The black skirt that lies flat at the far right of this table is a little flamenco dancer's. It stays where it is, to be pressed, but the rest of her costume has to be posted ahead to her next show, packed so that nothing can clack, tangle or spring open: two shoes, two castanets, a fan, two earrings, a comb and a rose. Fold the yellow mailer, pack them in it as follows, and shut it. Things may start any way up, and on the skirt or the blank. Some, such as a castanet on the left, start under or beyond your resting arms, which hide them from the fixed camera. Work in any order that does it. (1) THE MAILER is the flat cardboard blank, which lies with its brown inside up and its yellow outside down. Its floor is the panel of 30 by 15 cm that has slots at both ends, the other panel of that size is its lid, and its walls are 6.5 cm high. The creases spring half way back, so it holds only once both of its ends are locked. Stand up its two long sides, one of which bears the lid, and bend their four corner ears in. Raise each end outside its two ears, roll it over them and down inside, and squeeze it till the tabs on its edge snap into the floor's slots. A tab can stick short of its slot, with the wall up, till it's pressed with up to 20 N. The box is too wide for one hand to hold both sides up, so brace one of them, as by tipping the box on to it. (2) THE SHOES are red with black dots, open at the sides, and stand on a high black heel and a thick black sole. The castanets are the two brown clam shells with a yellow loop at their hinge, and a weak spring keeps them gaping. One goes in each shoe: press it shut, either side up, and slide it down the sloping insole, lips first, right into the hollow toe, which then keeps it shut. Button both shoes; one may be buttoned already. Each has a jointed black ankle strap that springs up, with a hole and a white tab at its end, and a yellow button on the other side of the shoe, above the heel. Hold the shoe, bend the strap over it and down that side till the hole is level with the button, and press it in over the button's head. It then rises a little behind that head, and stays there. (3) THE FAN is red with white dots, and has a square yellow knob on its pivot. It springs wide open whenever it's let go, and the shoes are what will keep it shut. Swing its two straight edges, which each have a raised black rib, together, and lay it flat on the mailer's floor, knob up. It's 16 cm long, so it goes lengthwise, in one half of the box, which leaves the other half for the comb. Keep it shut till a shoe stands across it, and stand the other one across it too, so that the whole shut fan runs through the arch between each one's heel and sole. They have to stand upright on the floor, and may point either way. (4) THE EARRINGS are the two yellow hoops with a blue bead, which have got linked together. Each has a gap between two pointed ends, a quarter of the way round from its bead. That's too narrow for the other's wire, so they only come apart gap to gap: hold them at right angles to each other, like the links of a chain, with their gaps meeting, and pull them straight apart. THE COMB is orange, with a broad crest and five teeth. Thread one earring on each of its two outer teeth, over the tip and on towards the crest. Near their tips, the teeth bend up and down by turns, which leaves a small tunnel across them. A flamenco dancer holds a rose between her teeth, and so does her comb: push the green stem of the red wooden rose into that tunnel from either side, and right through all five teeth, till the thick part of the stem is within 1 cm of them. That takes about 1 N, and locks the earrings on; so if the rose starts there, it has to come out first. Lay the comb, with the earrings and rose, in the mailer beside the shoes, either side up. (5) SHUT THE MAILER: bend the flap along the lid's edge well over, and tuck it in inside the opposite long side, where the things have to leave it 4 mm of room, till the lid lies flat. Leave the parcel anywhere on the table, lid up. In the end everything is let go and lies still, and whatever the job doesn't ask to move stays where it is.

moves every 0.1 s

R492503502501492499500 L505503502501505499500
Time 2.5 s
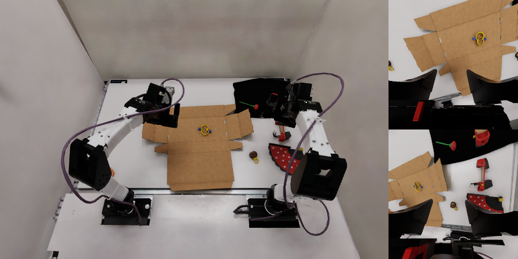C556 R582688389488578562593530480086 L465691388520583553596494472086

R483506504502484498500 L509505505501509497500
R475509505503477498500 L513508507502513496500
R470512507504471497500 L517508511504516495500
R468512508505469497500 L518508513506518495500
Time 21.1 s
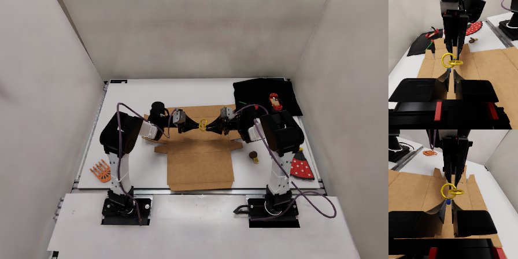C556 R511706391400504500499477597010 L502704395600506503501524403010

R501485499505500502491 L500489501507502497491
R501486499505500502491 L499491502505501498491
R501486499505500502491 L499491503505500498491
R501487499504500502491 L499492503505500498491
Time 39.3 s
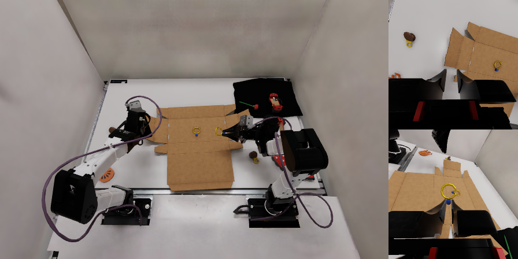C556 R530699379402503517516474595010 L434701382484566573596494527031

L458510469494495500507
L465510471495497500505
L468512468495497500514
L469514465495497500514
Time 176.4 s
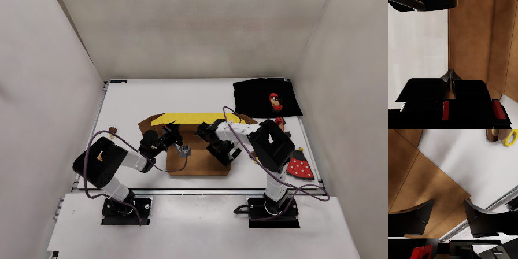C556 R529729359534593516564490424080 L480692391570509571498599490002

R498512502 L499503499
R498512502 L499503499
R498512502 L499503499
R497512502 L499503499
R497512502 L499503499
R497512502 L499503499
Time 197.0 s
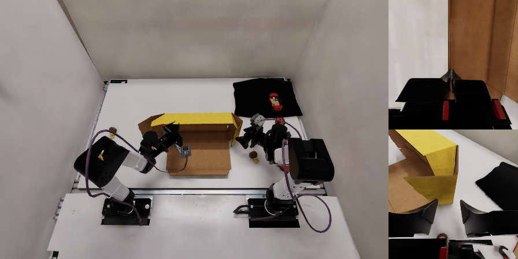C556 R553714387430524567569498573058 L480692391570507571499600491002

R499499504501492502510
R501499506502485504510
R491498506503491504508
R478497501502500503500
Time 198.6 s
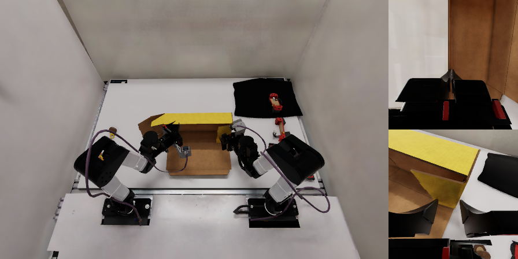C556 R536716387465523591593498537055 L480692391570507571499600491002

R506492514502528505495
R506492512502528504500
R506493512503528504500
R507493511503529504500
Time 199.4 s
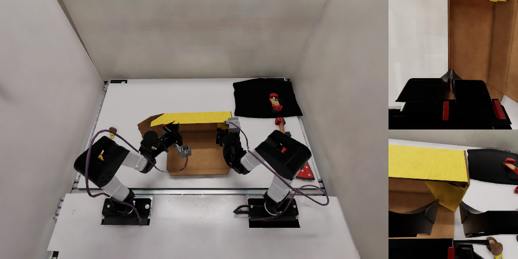C556 R535716392495522597600498506051 L480692391569508572498600491002

R510494514502507503494 L501501498
R511493515503506503494 L501501498
R511493514503505503492 L501501498
R510494514502505502500 L501501498
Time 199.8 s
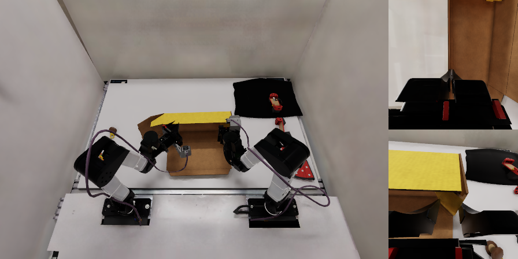C556 R537716395497522598600499503044 L480692391569508572498600491002

R510494513502504502491 L501501498
R510494513503505501494 L501501498
R510494511503505501500 L501501498
R511494511503505501482 L501501498
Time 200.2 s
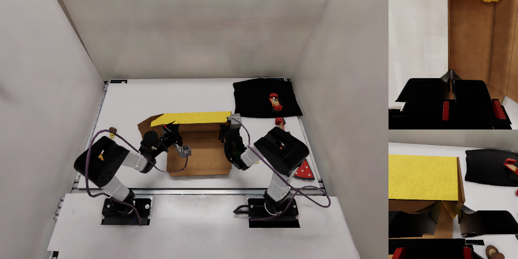C556 R537716397496522598600500504038 L480692391569508572498600491002

R512494512502505501482 L501501498
R511493511502505501486 L501501498
R506494508502504501500
R505494506502504501500
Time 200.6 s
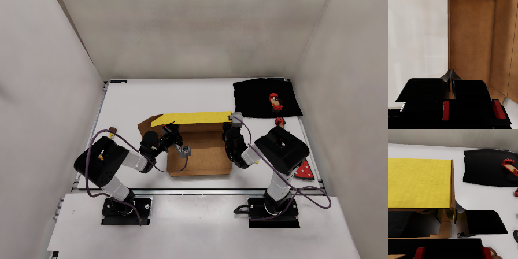C556 R539716398497522598600500503021 L480692391569508572498600491002

R505494506503504500500
R505494506503504500500
R505494506503504501500
R505494505502504501500
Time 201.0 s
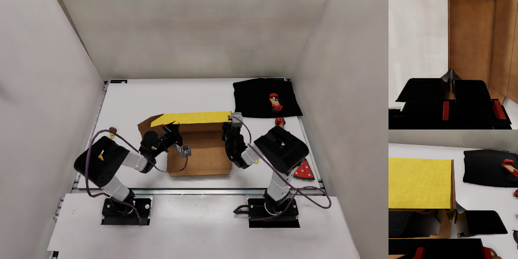C556 R539716399497522598600499503021 L480692391569508572498600491002

R505494505502504501500
R505494505502504501500
R505494505502504501500
R505494505502504501500
R505494505502504501500
R505494504502504501500
R505495503502503501500
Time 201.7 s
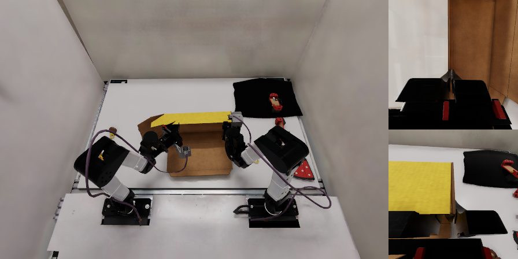C556 R539715399498521598600500502021 L480692391570507571499600491002

R504496502502503501500
R504496502502503501500
R504496502502503501500
R504496502502503501500
R504496502502503501500
R504496502502503501500
R504496502502503501500
R504496502502503500500
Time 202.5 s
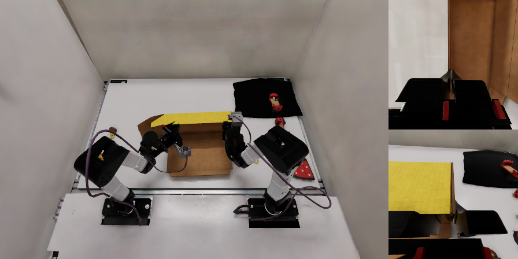C556 R539715400498521598600500502021 L480692391570507571499600491002

R504496502
R504497501
R504497501
R503498500
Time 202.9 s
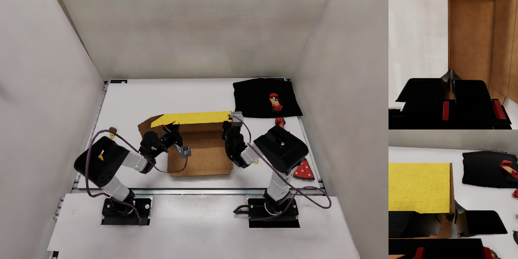C556 R540715400499520598600500501021 L480692391570507571499600491002

R503498500
R503498500
R503498500
R503498500
R503498500
R503498500
R503498500
R502499500
hold
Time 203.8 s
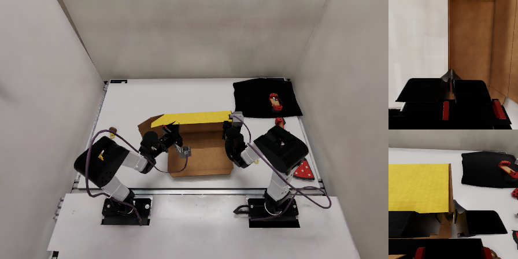C556 R540715400500520598600500500021 L480692390570507571499600491002

hold
hold
R501500500499500500479
R500500500499500500479
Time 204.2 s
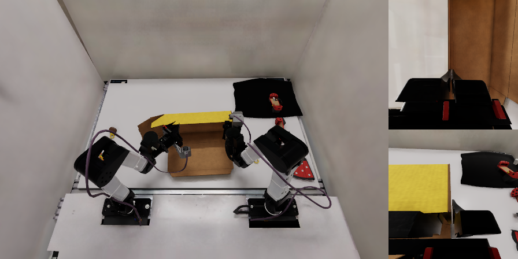C556 R541715400501519598600499499011 L480692390570507571499600491002

R500500500499499500487
R497499499500498501492
R497500499500498501492
R497500499500498501492
R497500499
R497500499
R497500499
R497499499
R497499499
R497499499
R497499499
R497500499
R497500499
R497500499
R497500499
R497500499
R497500499
R497500499 L499500501500500500514
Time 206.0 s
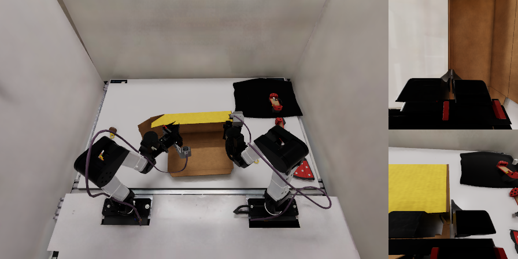C556 R541715400501520598600499499009 L480692390570507571499600491003

R497499499 L499499501500500500514
R497499499 L499499501500500500512
R498499499 L500495501
R498499500 L500495501
R498499500 L500495501
R498499500 L500495501
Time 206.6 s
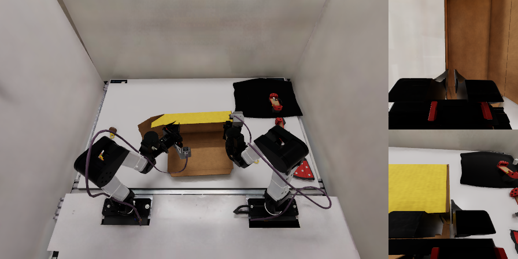C556 R541715400501520598600499499009 L480694390570510571497599489016

R498499500 L500494501502500499514
R498499499 L500495501502500499514
R498499499 L500493501503500498510
R498499499 L500489501505500498500
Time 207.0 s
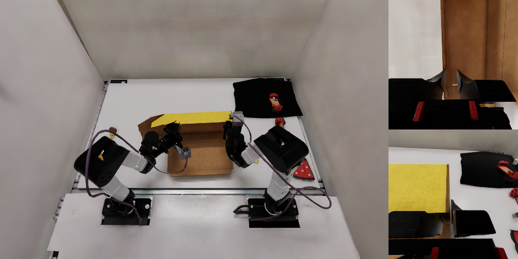C556 R541715400501520598600499499009 L480696390570512570496599486030

R498499499 L500488501505500497500
R498499499 L500488501505500498500
R498499499 L495488489505501497500
R498499499 L490488476506501497500
R498499500 L486487465506502497500
L484487461506502497500
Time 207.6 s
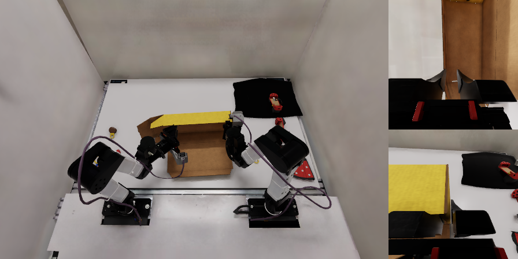C556 R540714400499519598600500501008 L477696383571512569497599486031

L490487475506501497500
L495485489507500497500
L496469504507496491500
L492462507505493486500
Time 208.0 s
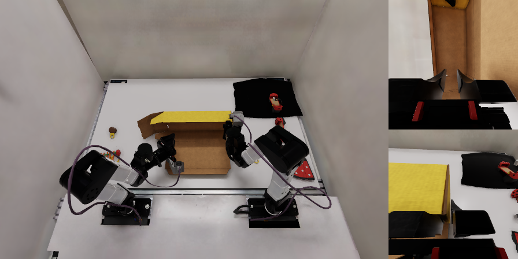C556 R541714400500519598600500500008 L475703376572520566493597478031

L489460507501490482500
L486459508500488480500
L484464509497487480500
L483468510496486480500
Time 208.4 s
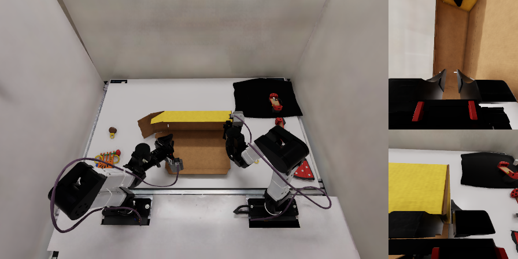C556 R541714400500519598600500500008 L472701374570520568507593465031

L481469511495485480500
L480468513496483480500
L480466514497483480494
L481464515497483480494
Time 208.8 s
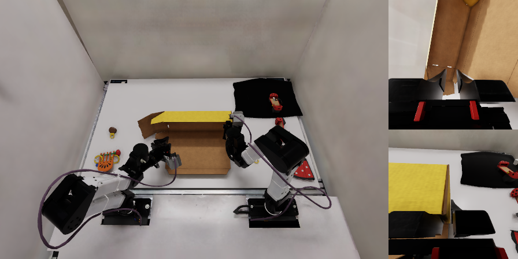C556 R541714400500520598600499500008 L468704373565525572523584450027

L482462516498482479493
L483458517499482479500
L484455518500481479500
L483454519500481479500
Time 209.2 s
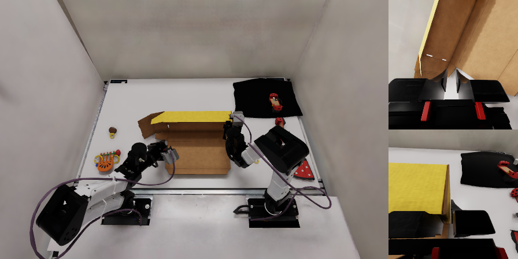C556 R541715400501520598600499500008 L464706372559530575537572442023

L483454519500481479495
L483455519500480479495
L483456519500480480495
L484455519501480480500
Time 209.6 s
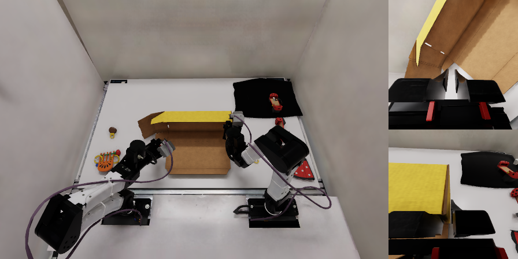C556 R541714400501520598600499500008 L459706372551536578555556438018

L483455519501479481500
L483454520501478481500
L483454520501478482495
L482455521501477482495
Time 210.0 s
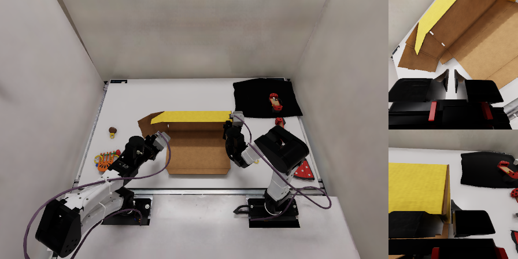C556 R541714400501520598600499500008 L454706371541544580573537442014

L482457520501477483494
L483457520501477484500
L483458521501476484500
L483459522501476485500
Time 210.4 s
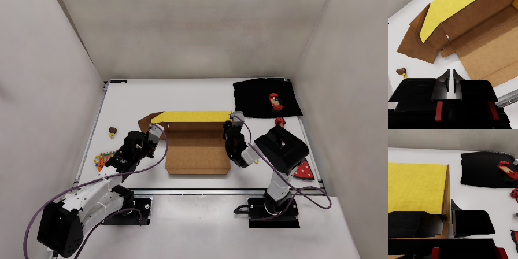C556 R541714400501520598600499500008 L450705370530553579586520454009

L483461522501475486500
L484461522501476488500
L488461523506481491500
L495456527510486490491
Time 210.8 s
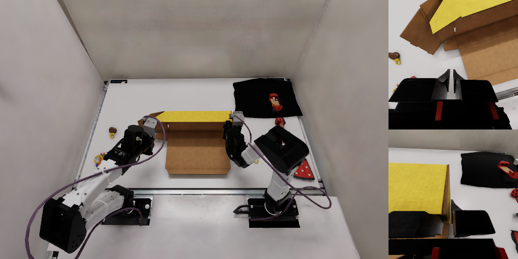C556 R541714400501520598600499500008 L447705369520563575595507468007

L501453530514490488491
L502452531516493490500
L503452532518495492500
L503455530519497495500
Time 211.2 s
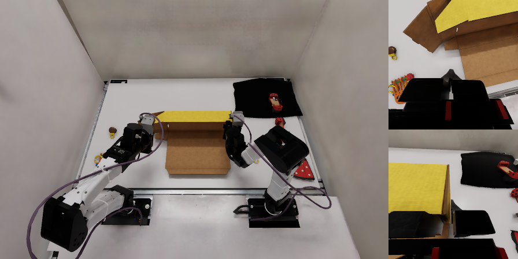C556 R541714400501520598600499500008 L446704370519564575597501475000

L502456529519497496500
L502456529519498497500
L502456529519498497500
L502456529519498498500
L502456529519498498500
L501456529519498498500
L502456530519498498500
L502456530519498498500
